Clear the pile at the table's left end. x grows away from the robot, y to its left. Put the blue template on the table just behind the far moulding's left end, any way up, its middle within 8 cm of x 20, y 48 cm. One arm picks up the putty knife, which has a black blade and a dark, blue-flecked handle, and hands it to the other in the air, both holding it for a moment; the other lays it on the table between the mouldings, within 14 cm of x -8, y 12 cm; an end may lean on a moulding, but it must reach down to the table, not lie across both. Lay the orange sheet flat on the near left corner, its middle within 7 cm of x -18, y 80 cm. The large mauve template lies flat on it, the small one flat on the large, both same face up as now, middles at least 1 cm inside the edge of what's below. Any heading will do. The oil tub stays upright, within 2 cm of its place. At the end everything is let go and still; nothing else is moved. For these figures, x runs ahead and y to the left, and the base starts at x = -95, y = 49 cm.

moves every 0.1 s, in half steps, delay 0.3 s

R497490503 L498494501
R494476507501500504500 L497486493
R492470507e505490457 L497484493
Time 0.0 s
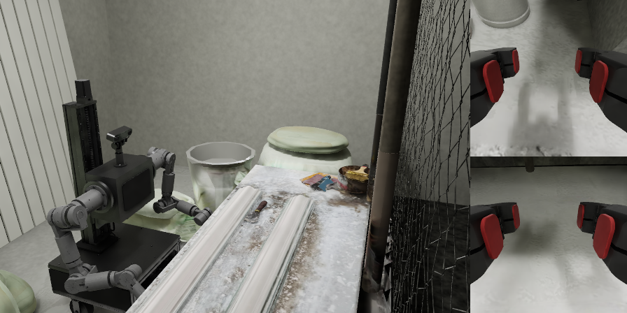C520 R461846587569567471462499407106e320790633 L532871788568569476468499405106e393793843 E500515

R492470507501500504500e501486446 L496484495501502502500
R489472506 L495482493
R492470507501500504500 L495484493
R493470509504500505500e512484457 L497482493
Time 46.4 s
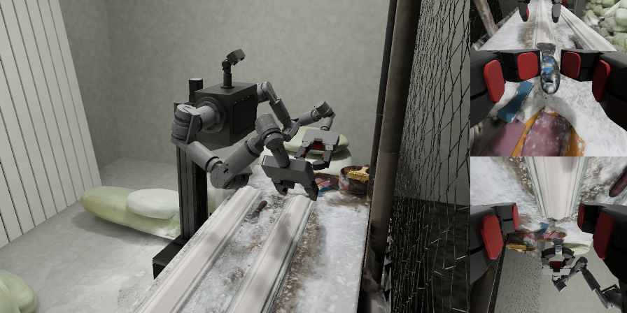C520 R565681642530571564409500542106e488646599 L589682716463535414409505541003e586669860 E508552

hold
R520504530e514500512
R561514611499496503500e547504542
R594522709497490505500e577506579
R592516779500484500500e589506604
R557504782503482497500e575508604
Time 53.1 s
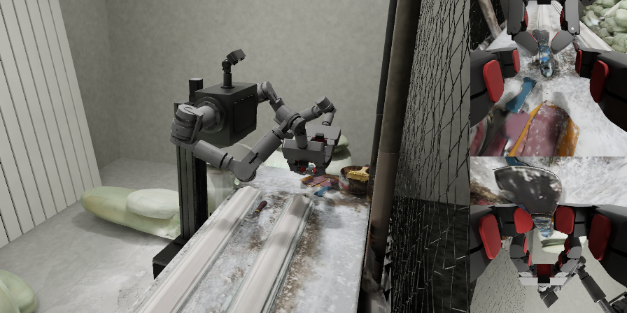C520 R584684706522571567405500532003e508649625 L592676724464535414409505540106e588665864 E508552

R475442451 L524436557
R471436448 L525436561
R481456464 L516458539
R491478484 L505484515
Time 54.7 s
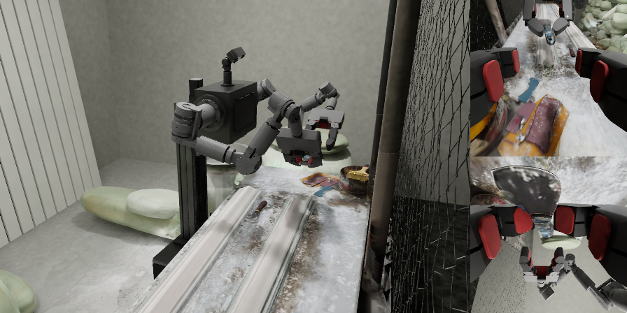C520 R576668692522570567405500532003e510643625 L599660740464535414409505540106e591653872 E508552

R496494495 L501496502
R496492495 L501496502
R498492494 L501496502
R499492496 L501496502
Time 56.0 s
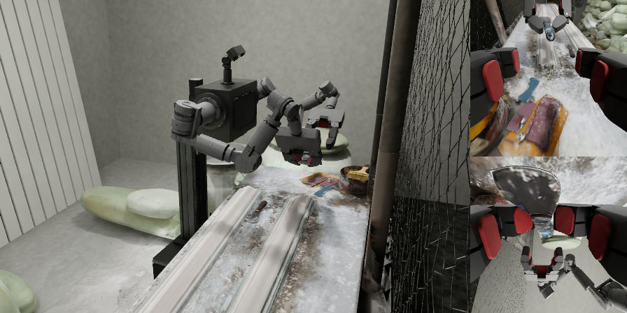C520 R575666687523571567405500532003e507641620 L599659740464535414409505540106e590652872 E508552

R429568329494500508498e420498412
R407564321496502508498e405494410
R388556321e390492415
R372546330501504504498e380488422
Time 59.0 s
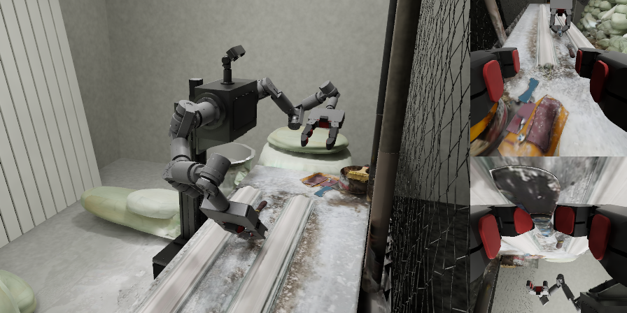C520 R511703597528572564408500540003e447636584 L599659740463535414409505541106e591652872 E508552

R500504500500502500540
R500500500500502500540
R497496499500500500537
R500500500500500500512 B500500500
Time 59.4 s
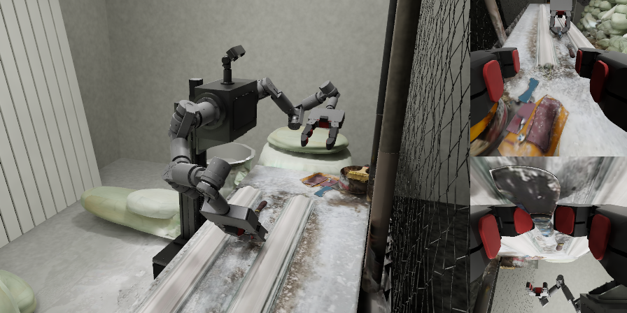C520 R511706597528572564408500540026e446637584 L599659740463535414409505541106e591652872 E508552

hold
R500498500500500500514
hold
hold
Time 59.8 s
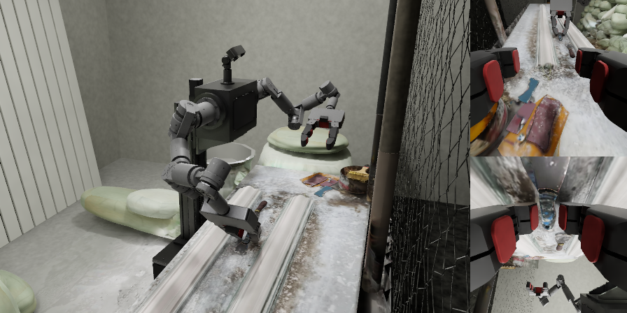C520 R511705597528571564408500540065e446637584 L599659740463535414409505541106e591652872 E508552

R500500500500500500517
hold
R500498500500500500505
R500498500500500500513
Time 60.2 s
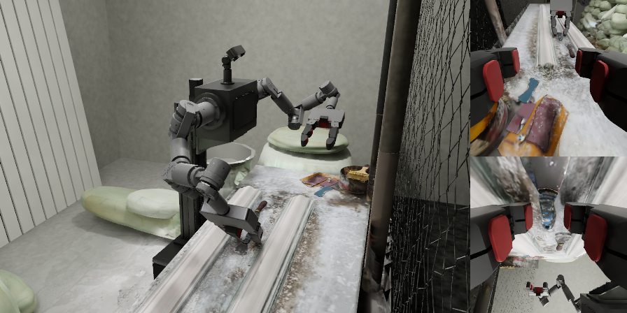C520 R511705597528571564408500540056e446637584 L599659740463535414409505541106e591652872 E508552

hold
R500500500500500500507
R500500500500500500508
hold
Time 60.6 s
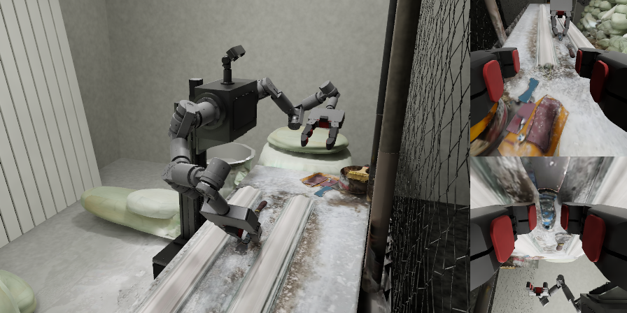C520 R511705597528571564408500540056e446637584 L599659740463535414409505541106e591652872 E508552

R500498500500500500511
R500498500500500500505
hold
R500500500500500500513
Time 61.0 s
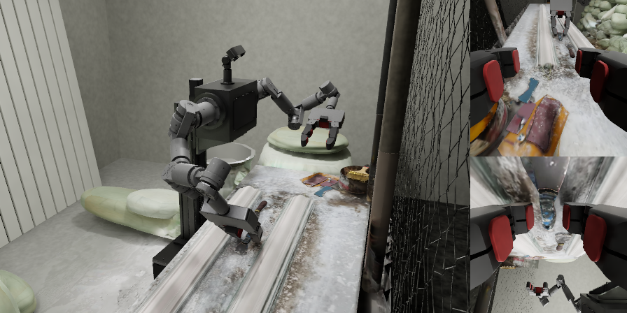C520 R511705597528571564408500540054e446637584 L599659740463535414409505541106e591652872 E508552

hold
hold
R500498500500500500514
hold
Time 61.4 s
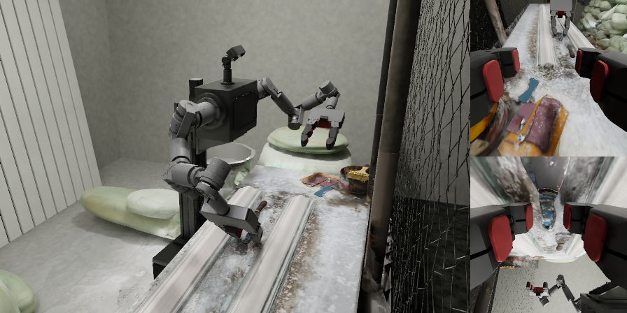C520 R511705597528571564408500540041e446637584 L599659740463535414409505541106e591652872 E508552

hold
R500498500500500500516
hold
hold
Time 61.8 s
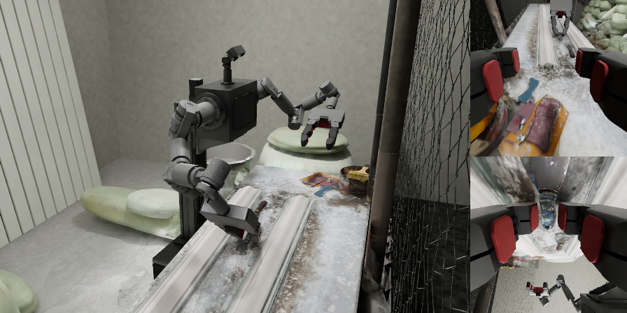C520 R511705597528571564408500540065e446637584 L599659740463535414409505541106e591652872 E508552

R500500500500500500515
hold
R500498500500500500506
R500498500500500500513
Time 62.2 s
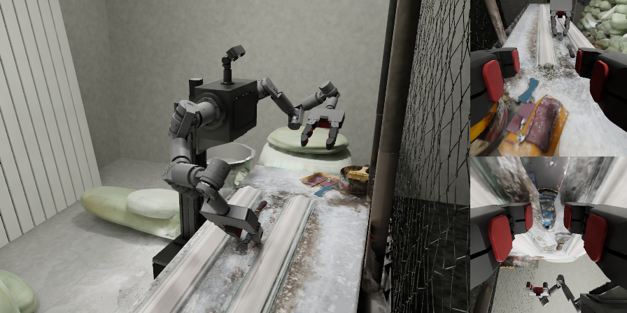C520 R511705597528571564408500540055e446637584 L599659740463535414409505541106e591652872 E508552

hold
R500500500500500500510
R500498500500500500505
hold
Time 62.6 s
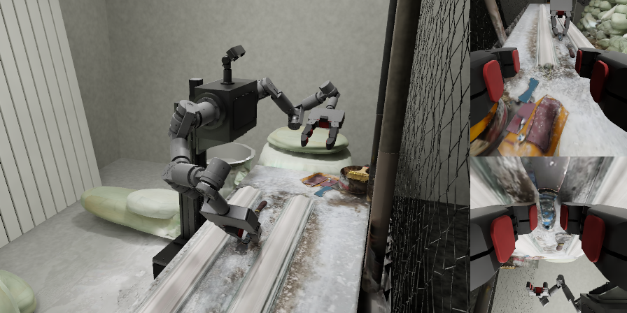C520 R511705597528571564408500540059e446637584 L599659740463535414409505541106e591652872 E508552

R500500500500500500511
hold
hold
R500498500500500500514
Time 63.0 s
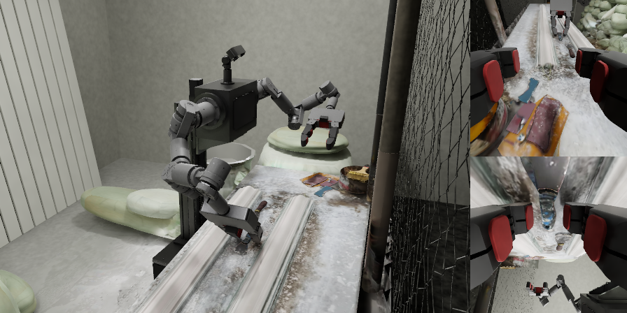C520 R511705597528571564408500540052e446637584 L599659740463535414409505541106e591652872 E508552

hold
hold
R500498500500500500513
hold
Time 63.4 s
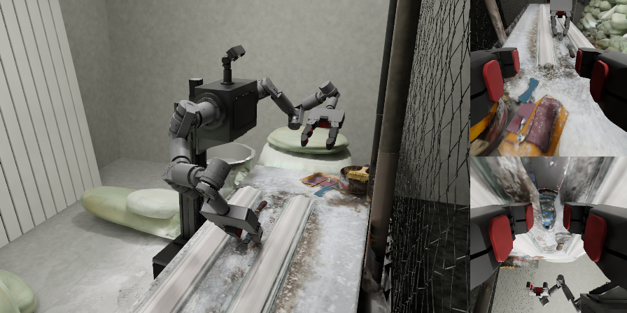C520 R511705597528571564408500540041e446637584 L599659740463535414409505541106e591652872 E508552

R500500500500500500505
R500500500500500500515
hold
R500498500500500500506
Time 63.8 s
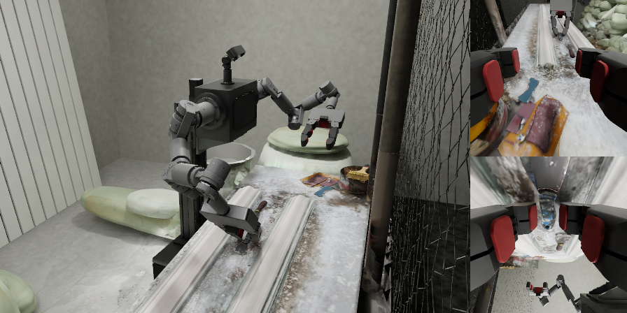C520 R511705597528571564408500540064e446637584 L599659740463535414409505541106e591652872 E508552

R500498500500500500513
hold
R500500500500500500508
R500500500500500500510
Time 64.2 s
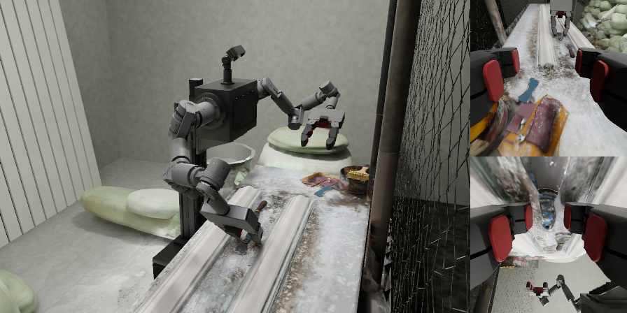C520 R511705597528571564408500540053e446637584 L599659740463535414409505541106e591651872 E508552

hold
R500498500500500500511
hold
hold
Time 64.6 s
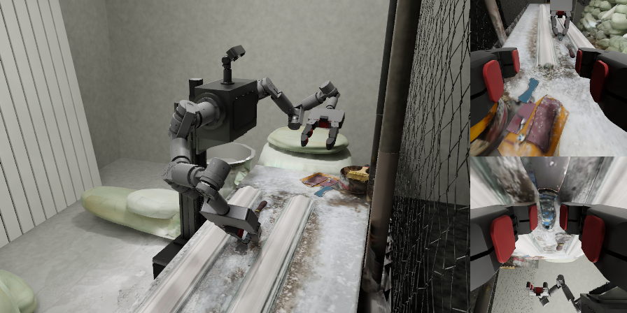C520 R511705597528571564408500540062e446637584 L599659740463535414409505541106e591651872 E508552

R500500500500500500513
hold
hold
R500498500500500500513
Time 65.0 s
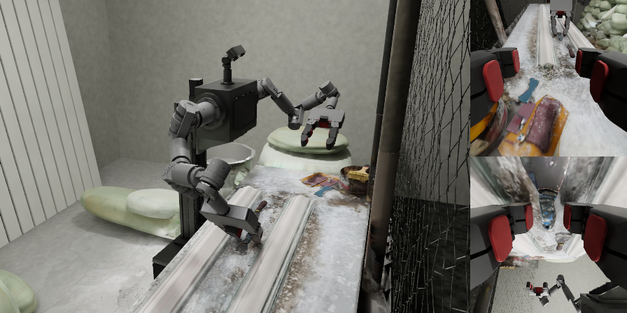C520 R511705597528571564408500540063e446637584 L599659740463535414409505541106e591651872 E508552

hold
hold
R500498500500500500517
hold
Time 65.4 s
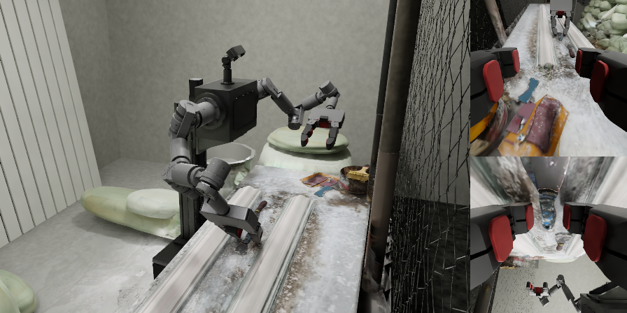C520 R511705597528571564408500540040e446637584 L599659740463535414409505541106e591651872 E508552

R500500500500500500505
R500500500500500500514
hold
R500498500500500500509
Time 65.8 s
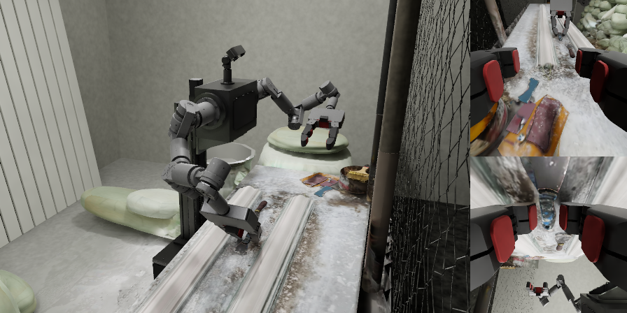C520 R511705597528571564408500540064e446637584 L599659740463535414409505541106e591651872 E508552

R500498500500500500509
hold
R500500500500500500512
R500488500
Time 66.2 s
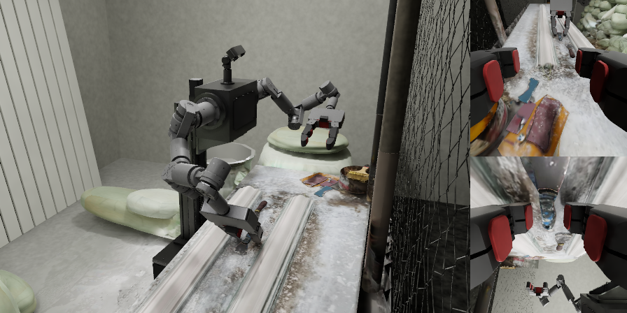C520 R511705597528571564408500540047e446637584 L599659740463535414409505541106e591651872 E508552

R500474500
R500444500500500500512
R500422500
R508426520494500502524
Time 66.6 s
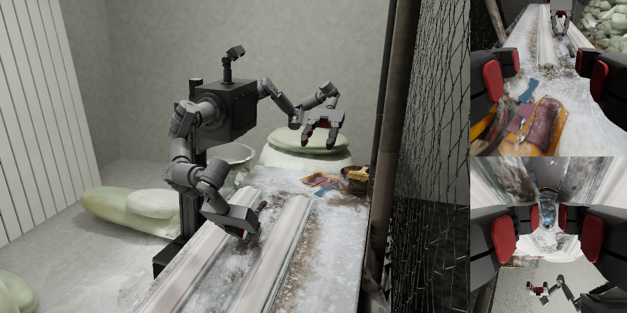C520 R511703597528571564408500540065e446636584 L599659740463535414409505541106e591651872 E508552

R517438541489500504538
R518442551487500504531
R519442553487498506526
R510466531493498504508
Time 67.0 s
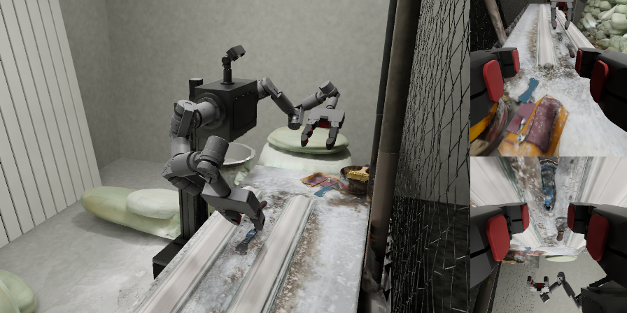C520 R513688601527575561409500540085e446633583 L599659740463535414409505541106e591651872 E508552

R502490508
hold
hold
hold
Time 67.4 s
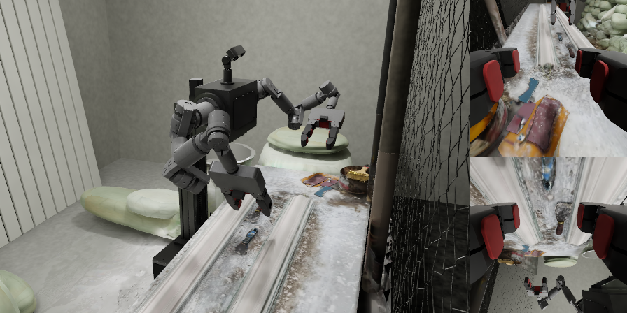C520 R516681608525578557408500540106e447632583 L599659740463535414409505541106e591652872 E508552

L500502500e498500501
L499506498502498506500e497504497
L498512492505494511500e496510493
L496520489509492514500e495514491
L498526486510492518500e494518487
L498530482512488524500e491522484
L495534478513486527500e488526481
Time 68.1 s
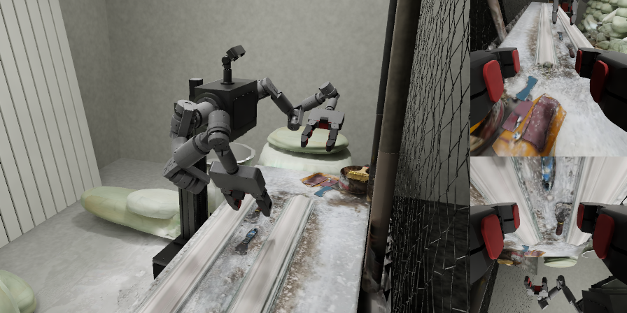C520 R516681608525578557408500540106e447632582 L599662739464535414407497537106e590654871 E508552

L495538478516484531500e485528479
L497540476516482533500e485530478
L496540474515480535500e480532477
L495540472516480537500e477534474
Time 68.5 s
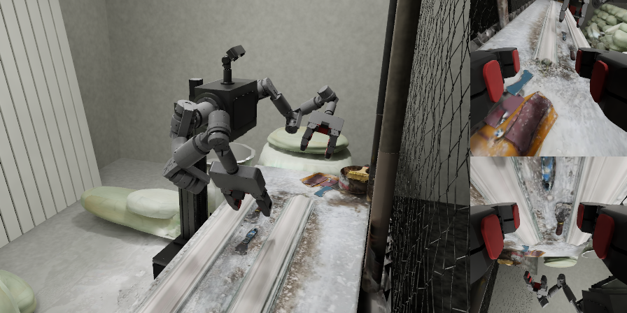C520 R516681608525578557408500540106e447632582 L598669735466537414407476526106e587659867 E508552

L495538470516478537500e477534472
L497536470516476539500e473534473
L497536471515476541500e471534473
L499534471514474540500e469532474
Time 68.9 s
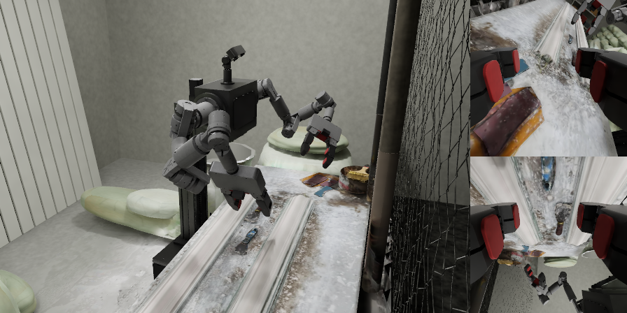C520 R516681608525578557408500540106e447632582 L597677729469538413414450508106e583666862 E508552

L501530470512474540500e467532475
L502526472510474539500e469528474
L502522474510474539500e467526475
L503520476509476537500e469524474
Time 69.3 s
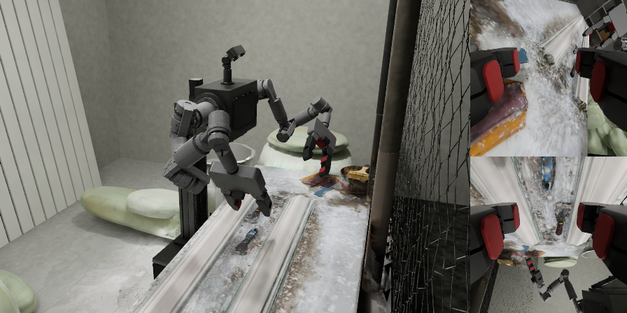C520 R516681608525578557408500540106e447632582 L597684723474539412433427487106e577672857 E508552

L506518479509476535500e471522475
L507514481508476533500e470518478
L505512484505480530500e473516481
L506510486504482526500e476514482
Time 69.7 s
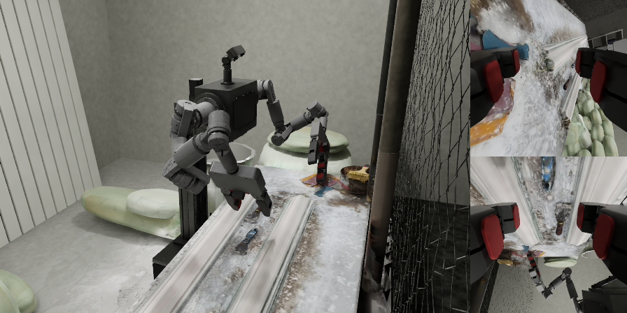C520 R516681608525578557408500540106e447632582 L598689718480539410460413471106e571678852 E508552

L507508487503484524500e479512486
L505506490502488518500e484508488
L502504493502490512500e487506493
L501502497502494508500e492502496
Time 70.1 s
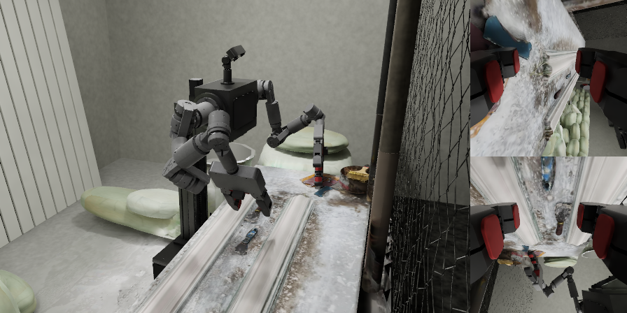C520 R516681608525578557408500540106e447632582 L599691715485538409482408464106e566681848 E508552

Le499500496
hold
hold
hold
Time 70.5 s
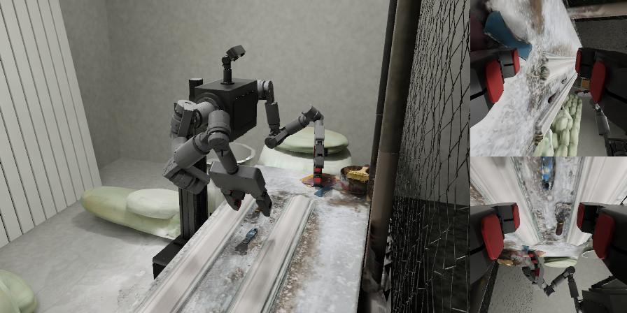C520 R516681608525578557408500540106e447632582 L599691714486538409489408463106e564682847 E508552

hold
L500502500
L500504500
L502506499
L500506500
L500506500
L500506500
L500500500
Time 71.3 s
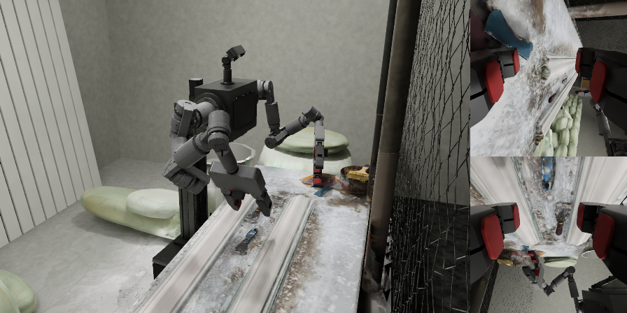C520 R516681608525578557408500540106e447632582 L599692714486538409489408463106e564682847 E508552

L500500500
hold
hold
L505502494501498502500
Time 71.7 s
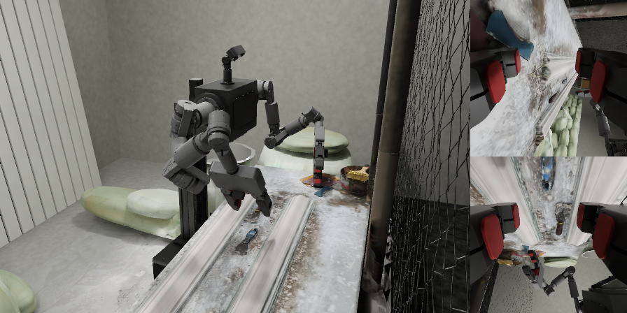C520 R516681608525578557408500540106e447632582 L599693714486538409489408463106e563682846 E508552

L508502491500498506500
L508502487
L507500483
L510500478
L513500475
L512500477
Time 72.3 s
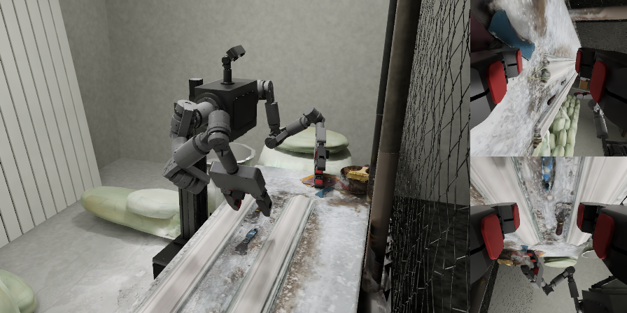C520 R516681608525578557408500540106e447632582 L601694712486538409492408463106e564682845 E508552

L512498477
L511500476
L509500476
L510500478
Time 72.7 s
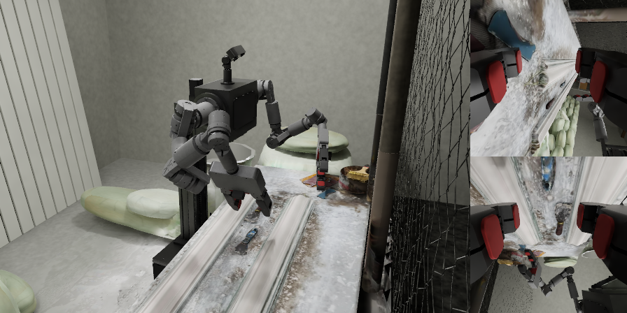C520 R516681608525578557408500540106e447632582 L603694707486538409493407463106e567681841 E508552

L511498480
L509498482
L508500485
L508500485
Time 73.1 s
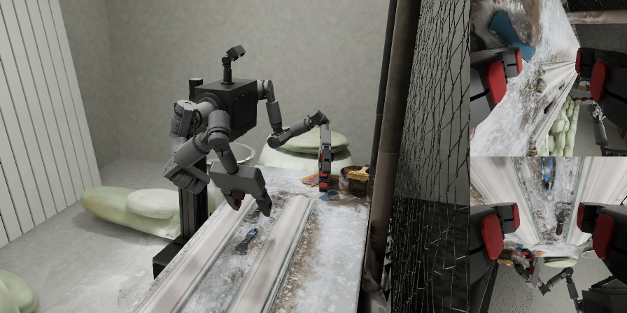C520 R516681608525578557408500540106e447632582 L606694702486538408493407463106e569680838 E508552

L508500485
L507500487
L505500490
L505500490
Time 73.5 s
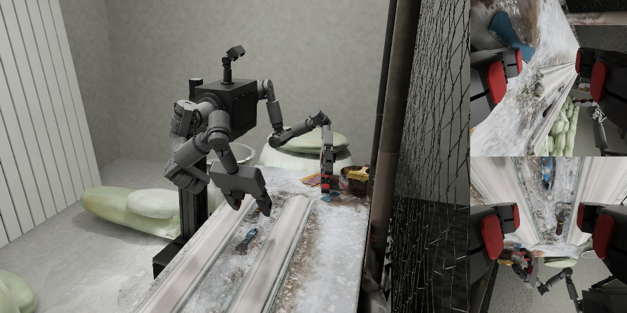C520 R516681608525578557408500540106e447632582 L607694699486538408493407463106e570679836 E508552

L505500490
L504500492
L503500495
L503500495
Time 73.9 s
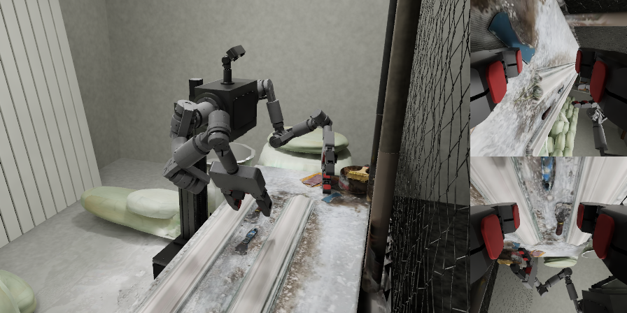C520 R516681608525578557408500540106e447632582 L608693697486538408493407463106e571678834 E508552

L504500492
L504500492
L504500492
L504500492
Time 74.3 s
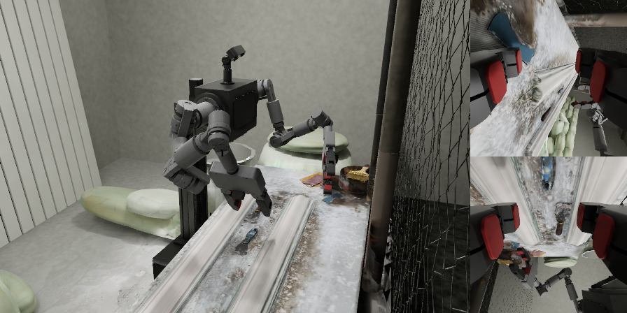C520 R516681608525578557408500540106e447632582 L609693696486538408493407463106e572678833 E508552

L504500492
L504500492
L504500492
L504500492
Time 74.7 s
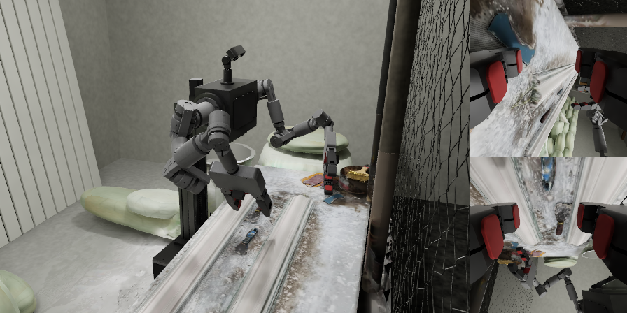C520 R516681608525578557408500540106e447632582 L610693694486537408493407463106e573677832 E508552

hold
hold
hold
hold
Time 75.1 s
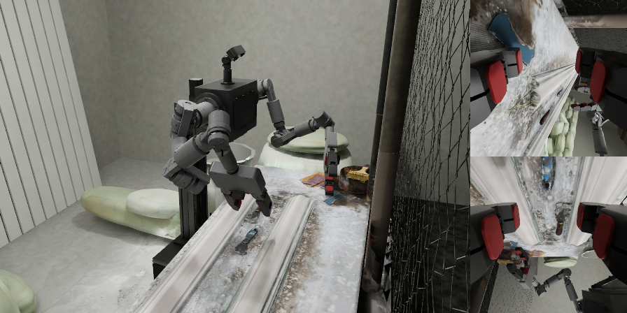C520 R516681608525578557408500540106e447632582 L610693693486537408493407463106e572678831 E508552

hold
L509496508500490500500
L517492516499482498500
L518496517501482497500
L510502505502488499500
L505506494500494500500
L506504486500494500500
